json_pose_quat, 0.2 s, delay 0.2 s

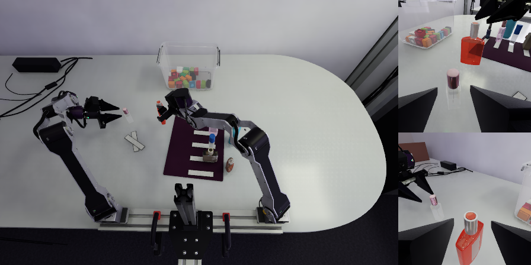R 445 131 145, 60 68 -42, 75 -66 0, 50. L 436 345 93, 37 -78 -50, -91 -42 -2, 45. Camera -135 -35 884, 50 1 -86, 0 -100 -1
{"right": {"position": [0.445, 0.131, 0.145], "rotation": [0.221, -0.769, -0.345, -0.491], "gripper": 0.050}, "left": {"position": [0.436, 0.345, 0.093], "rotation": [0.262, 0.726, -0.472, 0.425], "gripper": 0.045}}

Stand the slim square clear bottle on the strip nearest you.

{"right": {"position": [0.443, 0.133, 0.143], "rotation": [0.222, -0.768, -0.349, -0.489]}, "left": {"position": [0.436, 0.346, 0.080], "rotation": [0.263, 0.732, -0.464, 0.425]}}
